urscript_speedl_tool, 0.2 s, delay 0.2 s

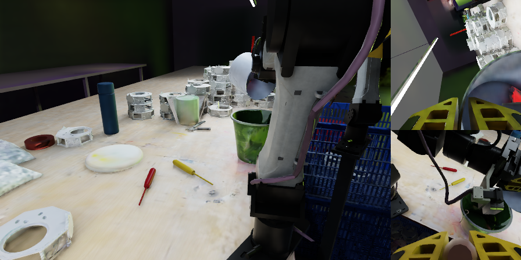R 378 16 560, -91 41 0, -10 -21 97, 17. L 228 56 709, 33 6 94, -32 95 5, 8. Camera 342, 0 35 94, 100 0 0

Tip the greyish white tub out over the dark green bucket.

speedl(in_tool([0.000, 0.000, 0.000, 0.00, 0.00, 0.00]), a=5) # right
rq_move(249) # right
speedl(in_tool([0.040, -0.017, -0.074, 0.59, 0.14, 0.40]), a=5) # left
rq_move(255) # left
